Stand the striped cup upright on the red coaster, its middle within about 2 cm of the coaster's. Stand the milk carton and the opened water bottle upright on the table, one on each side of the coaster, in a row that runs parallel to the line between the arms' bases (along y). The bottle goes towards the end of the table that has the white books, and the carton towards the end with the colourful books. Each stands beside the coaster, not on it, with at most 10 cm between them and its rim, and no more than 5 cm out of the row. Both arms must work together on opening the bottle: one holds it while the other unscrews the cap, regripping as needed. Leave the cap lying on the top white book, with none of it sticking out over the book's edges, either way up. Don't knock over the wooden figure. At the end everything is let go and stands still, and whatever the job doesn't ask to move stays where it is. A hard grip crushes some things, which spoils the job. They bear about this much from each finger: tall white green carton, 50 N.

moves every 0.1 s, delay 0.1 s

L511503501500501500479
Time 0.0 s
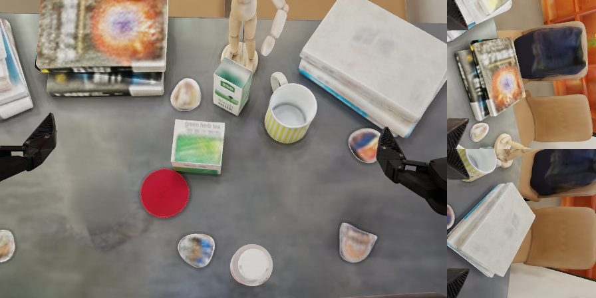C575 R571666302493561579599498511108e597646180 L429661307522556579596502472109e433653186

L521506502501502499479
L540512503502504498482
L551517503502504499492
L561519503502506498500e510497486
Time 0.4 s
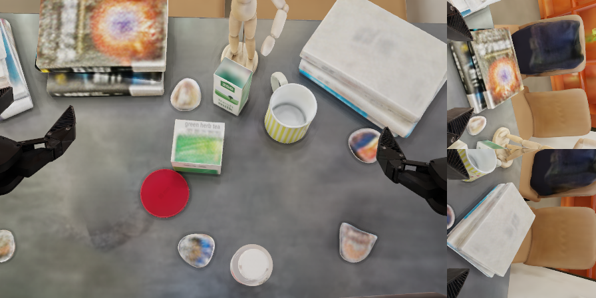C575 R571666302493561579599498511108e597646180 L441665309525554580595502469087e437653184

L563518503502507497500e504496488
L561520502501506498500
L562520502501506498500
L564520502501506498500
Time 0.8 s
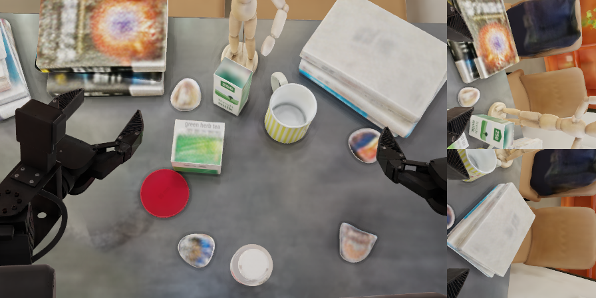C575 R571666302493561579599498511108e597646180 L462671310531551580593502463087e440652180

L562520503501506498500e496501504
L561519504502506497500e492503510
L556518505502506498500
L547518508501505499500
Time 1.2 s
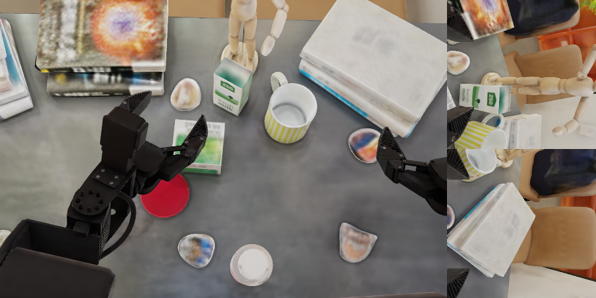C575 R571666302493561579599498511108e597646180 L485678311538548579590500456087e440653182

L538515513501503499500
L524512517e494507525
L516511519e489506527
L505506513
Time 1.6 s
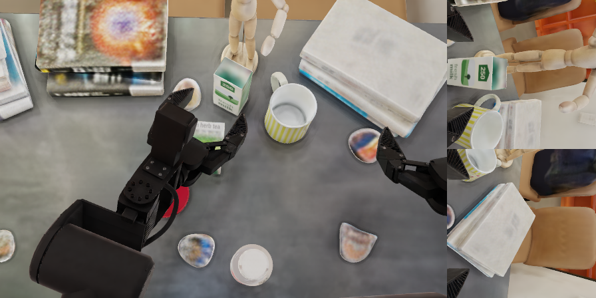C575 R571666302493561579599498511108e597646180 L499685317541547578589500454087e441656189

L504501505
hold
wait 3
L504503506
L507507513500501500500
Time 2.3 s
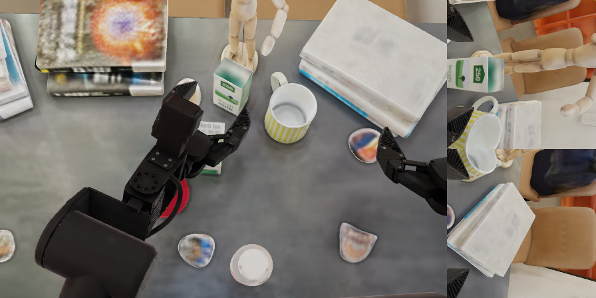C575 R571666302493561579599498511108e597646180 L500686319541547578588500453087e440657193

L510509518e495504524
L512509520501502500500e493503527
L510508519
L509508516
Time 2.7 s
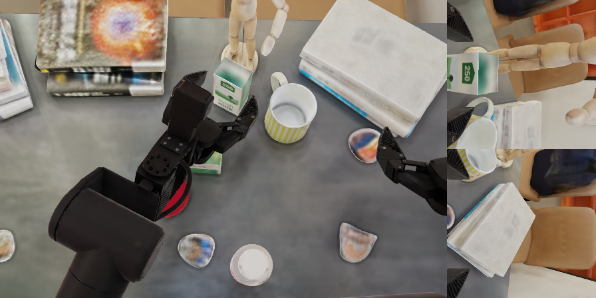C575 R571666302493561579599498511108e597646180 L504689325543547577588500452087e439658201

L506504509500501500460
L503501503500501500460e495500508
L501499501500500500460e494499505
L500500500500500501460
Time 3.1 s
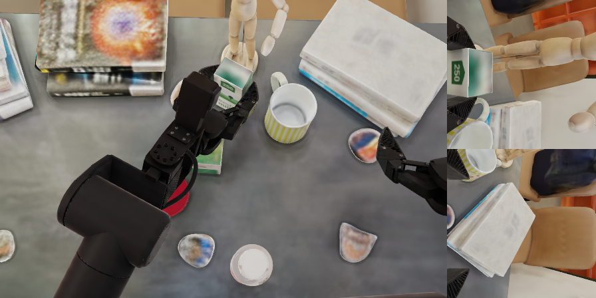C575 R571666302493561579599498511108e597646180 L506691328543546577587500451058e440658205

L501500500500500500460
L500501500500500500460
L500501500500500500460
L500494499
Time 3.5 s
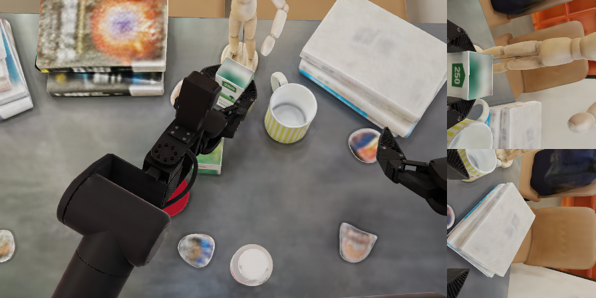C575 R571666302493561579599498511108e597646180 L506691329543546577587500451055e439658205

L500487499
L500482501
L499479504e492499509
L499484504e492499508
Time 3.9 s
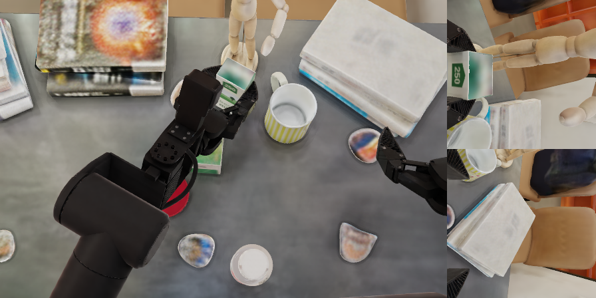C575 R571666302493561579599498511108e597646180 L506688327543548576587500451054e439658206

L499490504
L501495502
L501495502
L501496502
L500496502
L500496502
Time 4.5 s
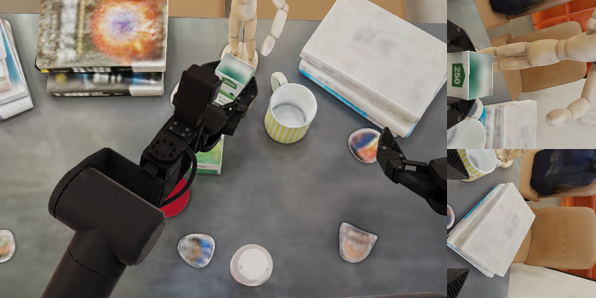C575 R571666302493561579599498511108e597646180 L505685328543547577587500451054e437658207

L500497501
L500498501
hold
hold
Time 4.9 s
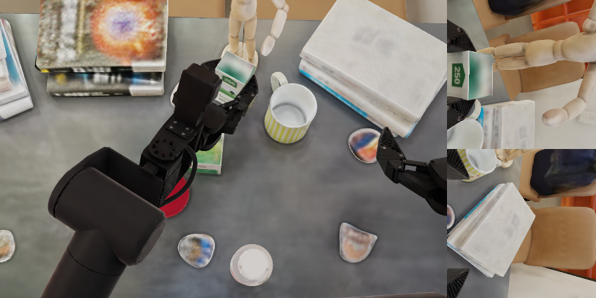C575 R571666302493561579599498511108e597646180 L506685328543547577587500451054e437658208

hold
L497488498
L495476496
L488460494
L484453492
L470463483
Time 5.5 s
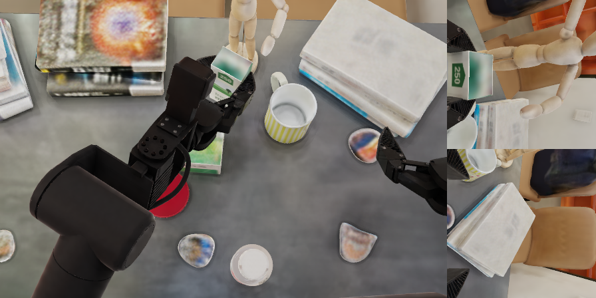C575 R571666302493561579599498511108e597646180 L503674326544548576587500451054e435657207

L458479474e470489471
L449499466e463482456
L449502466
L449505465
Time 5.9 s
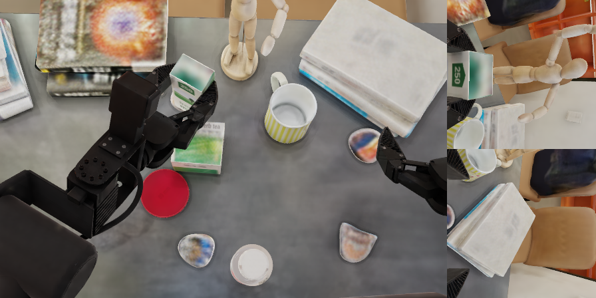C575 R571666302493561579599498511108e597646180 L488666316544546577587500450054e425652196

L449505464
L449509464
L449512464
L451521466497499501490
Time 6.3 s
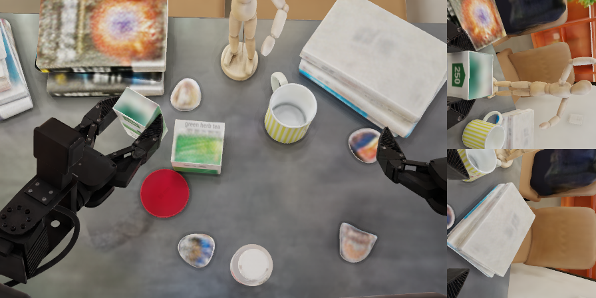C575 R571666302493561579599498511108e597646180 L469666303544545578587500450054e417640175

L454529468497499501490
L457535471
L461539472
L468537477
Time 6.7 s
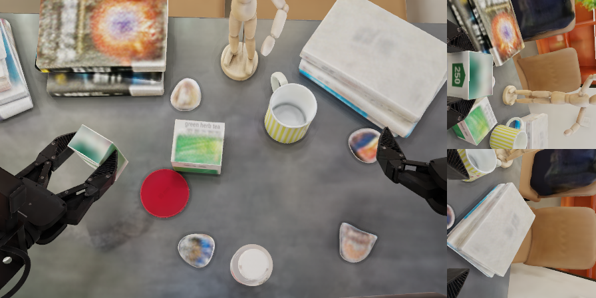C575 R571666302493561579599498511108e597646180 L452675293545545577587500450054e417628160

L474532480
L484527488
L491525493
L499518497e507508502
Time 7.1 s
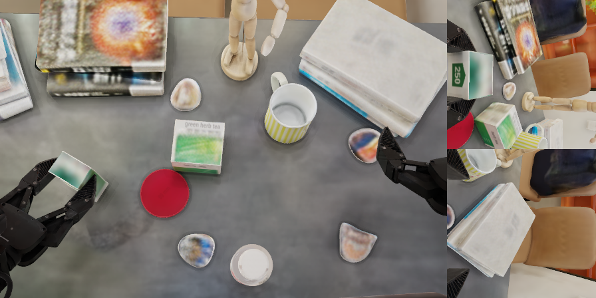C575 R571666302493561579599498511108e597646180 L443687287543547577587501451054e418626157

L500513499e507507502
L500507500
L500504499
L500502499
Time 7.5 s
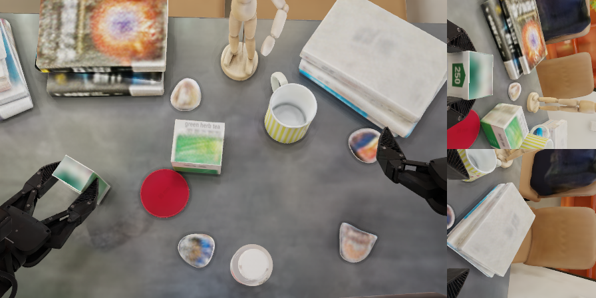C575 R571666302493561579599498511108e597646180 L443691287543547577587500451054e420628158

L500502499
L500502499
L500502498
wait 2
L500501499500500500536
L500501499500500500536
L500501499499500500533
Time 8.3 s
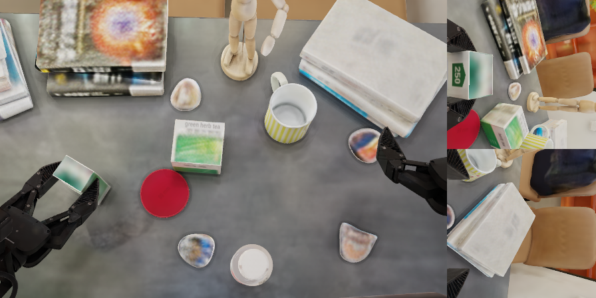C575 R571666302493561579599498511108e597646180 L443691287544546577587500451065e420628158

L500502499499500500516
hold
hold
hold
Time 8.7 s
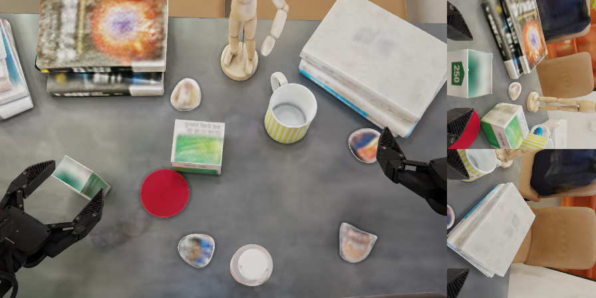C575 R571666302493561579599498511108e597646180 L443691286544547577587500451090e420628158

hold
L495493491
L490485482
L485476474
L483472468
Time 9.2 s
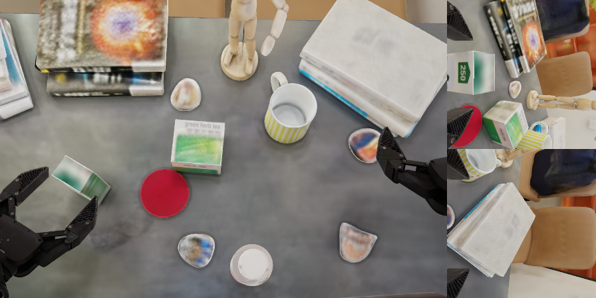C575 R571666302493561579599498511108e597646180 L441687282544547577587499450090e421623154

L508474479498498502518
L534478492496497502518
L558478504496498501515
L564483508495498501506e493505506
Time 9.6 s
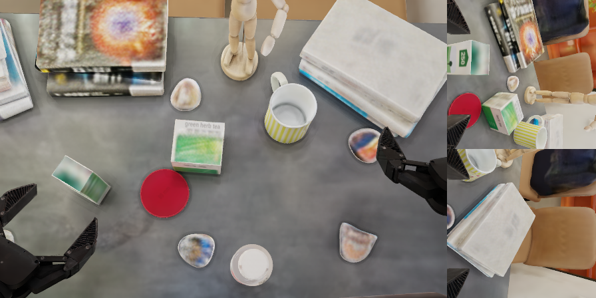C575 R571666302493561579599498511108e597646180 L447678275540551576589500454104e424615148

L568486515496499501500e489526519
L569490518496499501500
L568493523496498501500
L569495527497499501500
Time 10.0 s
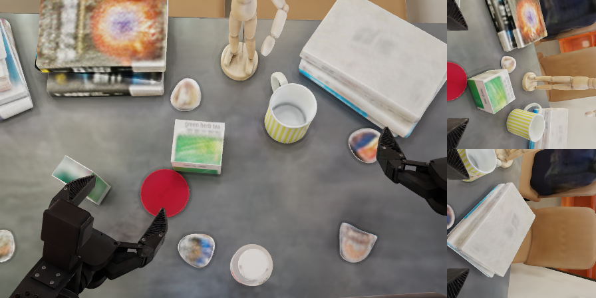C575 R571666302493561579599498511108e597646180 L471677279534560573591499458108e424627156

L567498531497499501500
L567501532497498500500
L565503533496498501500
L565506531495498501500
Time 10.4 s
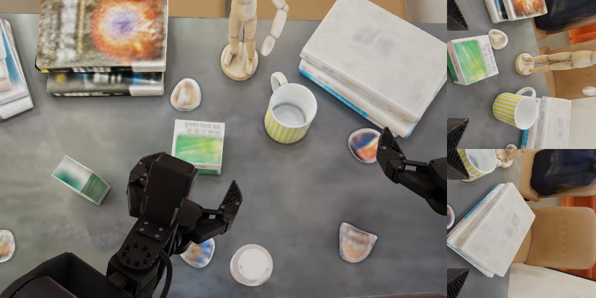C575 R571666302493561579599498511108e597646180 L495680289528567569593500462108e440652180

L562506532496497501500
L560509529495497502500
L544513530496497503500e502506568
L536516532496497503500e499502563
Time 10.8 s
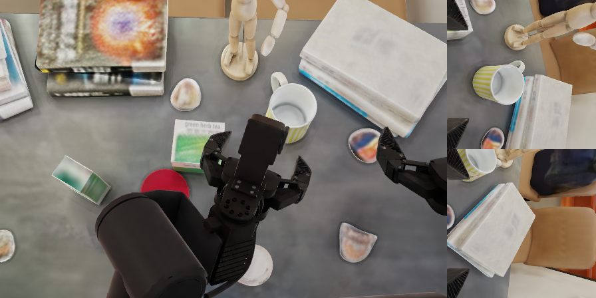C575 R571666302493561579599498511108e597646180 L519683299525571565594498466108e458659202

L521519528498499502500e494499545
L510519523
L502512512
L501503504
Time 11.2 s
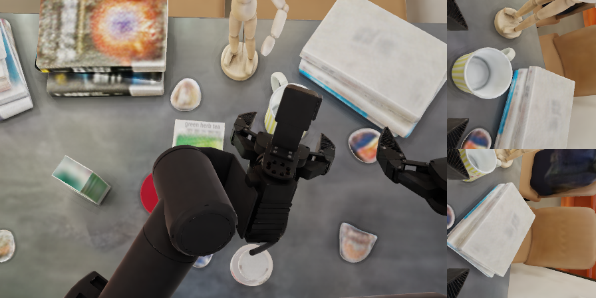C575 R571666302493561579599498511108e597646180 L527690308523574564595499467108e456659218

hold
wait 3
L502507507
L504513513
L504518517
